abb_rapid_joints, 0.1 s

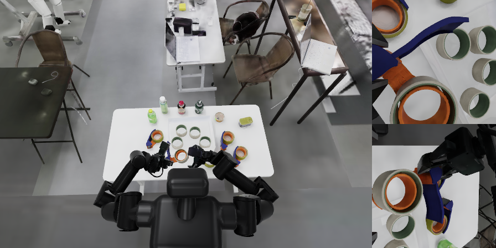R joints -21 -36 44 -131 -1 59 43, 369 0 215, 23 67 -71, 97 -16 16, 106. L joints -11 37 -21 -120 91 75 49, 364 136 144, 37 -28 -88, -42 -90 11, 44. Camera -100 -17 1474, 49 3 -87, 3 -100 -2
T_ROB_R: MoveAbsJ [-20.5,-36.4,43.8,-131.5,-1.3,58.6,43.3], vmax, fine, tool0;
T_ROB_R: g_MoveTo 106.5;
T_ROB_L: MoveAbsJ [-10.6,37.2,-21.0,-120.0,90.9,74.7,49.0], vmax, fine, tool0;
T_ROB_L: g_MoveTo 43.7;

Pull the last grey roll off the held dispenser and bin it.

T_ROB_R: MoveAbsJ [-22.7,-35.7,46.7,-128.8,-0.1,57.5,43.9], vmax, fine, tool0;
T_ROB_R: g_MoveTo 106.6;
T_ROB_L: MoveAbsJ [-11.8,36.9,-26.8,-121.4,92.3,71.1,56.8], vmax, fine, tool0;
T_ROB_L: g_MoveTo 0.0;
